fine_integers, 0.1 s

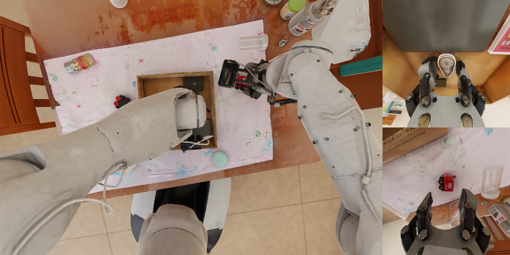R 544 -122 80, 1 17 -98, 100 -5 0, 65. L 412 60 26, -3 -1 -100, -26 97 0, 45. Camera 444 44 706, -13 -2 -99, 18 -98 0
54403,-12250,8038,-21797,-20816,-1899,6507,41229,5989,2625,4102,-30797,54,4472

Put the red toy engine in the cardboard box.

54324,-12257,5309,-21801,-20814,-1936,6602,41151,6078,3800,4114,-30793,65,4845
